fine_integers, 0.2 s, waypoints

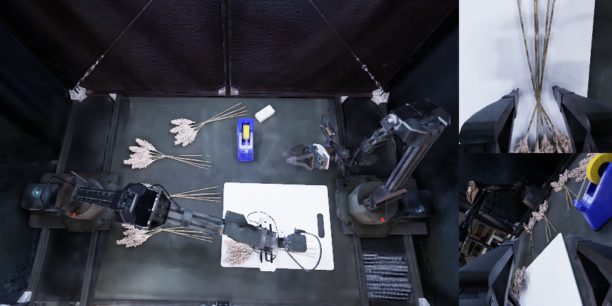R 134 -196 121, -1 100 0, 59 0 -81, 54. L -135 -140 19, -5 -27 -96, -100 1 5, 38. Camera -168 -18 971, 34 1 -94, 2 -100 0
13352,-19603,12137,-15166,-4998,-4887,5411,-13462,-13978,1927,20525,-20514,2370,3781

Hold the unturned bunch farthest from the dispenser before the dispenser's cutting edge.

13350,-19603,12133,-15174,-5008,-4885,5514,-13360,-14066,2227,20492,-20462,2423,3780
